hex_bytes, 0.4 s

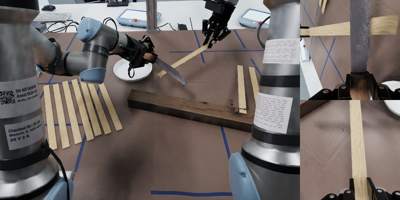R 238 476 798, -34 91 -26, -61 0 79, 23. L -4 484 716, 63 64 43, -51 76 -39, 30. Camera 601, -2 71 70, 100 3 0

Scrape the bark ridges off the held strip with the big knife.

800800800800800800FFF70E7D369B79366D4A7FF7
